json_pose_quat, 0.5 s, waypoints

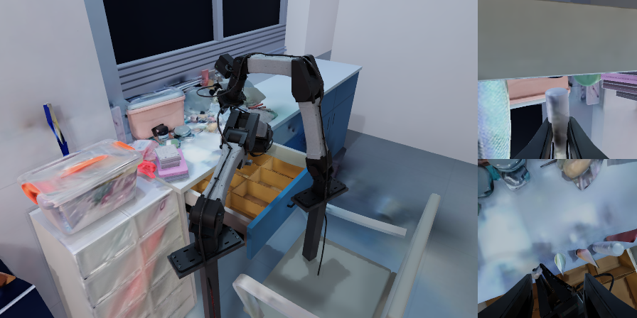R 447 -120 199, 48 1 -88, -1 -100 -2, 42. L 429 -88 46, 81 55 -21, -56 83 0, 13. Camera -552 489 702, 70 -47 -54, -56 -83 0
{"right": {"position": [0.447, -0.120, 0.199], "rotation": [0.007, -0.969, 0.005, -0.247], "gripper": 0.042}, "left": {"position": [0.429, -0.088, 0.046], "rotation": [0.599, -0.229, 0.745, 0.183], "gripper": 0.013}}

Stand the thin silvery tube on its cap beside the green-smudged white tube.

{"right": {"gripper": 0.043}, "left": {"position": [0.429, -0.081, 0.024], "rotation": [0.612, -0.213, 0.732, 0.208], "gripper": 0.000}}
